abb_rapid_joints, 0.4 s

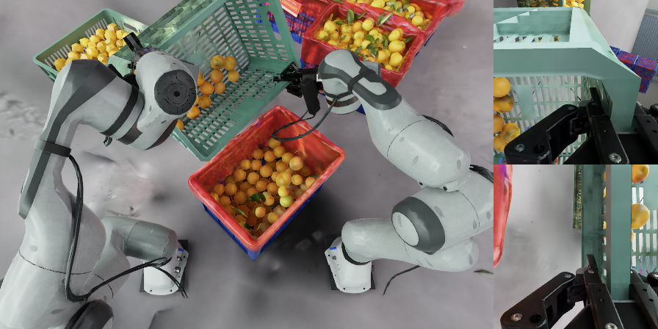R joints 0 -17 20 -130 79 139 -1, 536 -75 466, 42 77 -47, 24 41 88, 18. L joints -13 -51 -15 -125 42 113 18, 382 307 707, 78 45 -43, 25 41 88, 17. Camera -171 46 1163, 46 -1 -89, -1 -100 0
T_ROB_R: MoveAbsJ [-0.1,-17.0,19.9,-129.5,79.0,139.2,-1.1], vmax, fine, tool0;
T_ROB_R: g_MoveTo 17.8;
T_ROB_L: MoveAbsJ [-12.9,-50.6,-14.6,-125.1,41.9,112.6,17.9], vmax, fine, tool0;
T_ROB_L: g_MoveTo 16.9;

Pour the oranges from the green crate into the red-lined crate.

T_ROB_R: MoveAbsJ [1.6,-19.4,16.3,-134.2,92.6,136.0,-16.8], vmax, fine, tool0;
T_ROB_R: g_MoveTo 0.0;
T_ROB_L: MoveAbsJ [-10.9,-54.5,-23.4,-125.5,44.8,109.3,14.0], vmax, fine, tool0;
T_ROB_L: g_MoveTo 0.2;
